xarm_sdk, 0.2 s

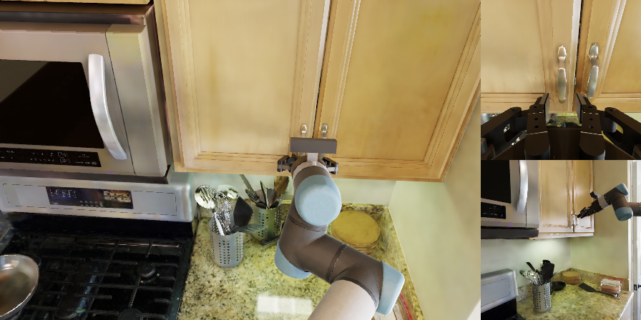R 628 -99 619, 93 0 -37, 0 -100 0, 34. Camera -117 -5 1166, 80 7 -60, 8 -100 0
arm.set_servo_cartesian([627.9, -98.7, 619.2, 179.6, -68.5, 0.2])
arm.set_gripper_position(337)

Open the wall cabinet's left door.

arm.set_servo_cartesian([643.8, -98.9, 612.4, 179.9, -68.3, -0.1])
arm.set_gripper_position(339)
